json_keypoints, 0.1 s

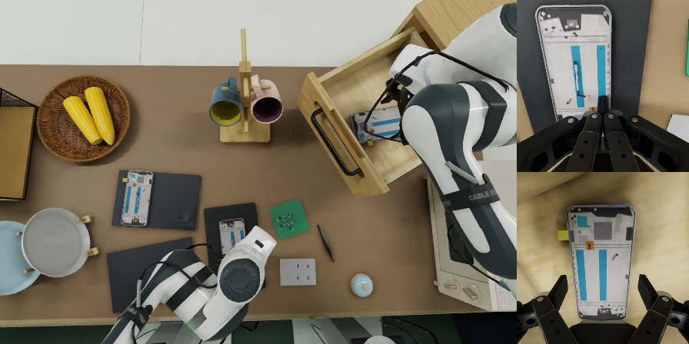R 692 -312 236, -1 1 -100, 99 16 -1, 88. L 363 42 33, 0 0 -100, 9 -100 0, 1. Camera 468 28 873, 16 -4 -99, -2 -100 3
{"right": {"points": [692.7, -313.0, 355.6, 638.7, -321.0, 236.0, 744.8, -303.4, 235.2]}, "left": {"points": [363.0, 42.9, 153.1, 364.0, 31.8, 33.2, 362.1, 53.0, 33.1]}}

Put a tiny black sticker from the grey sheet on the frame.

{"right": {"points": [693.2, -311.6, 349.3, 639.7, -319.5, 229.6, 745.4, -302.1, 229.1]}, "left": {"points": [362.6, 43.7, 149.4, 363.2, 33.7, 29.4, 361.3, 53.6, 29.4]}}
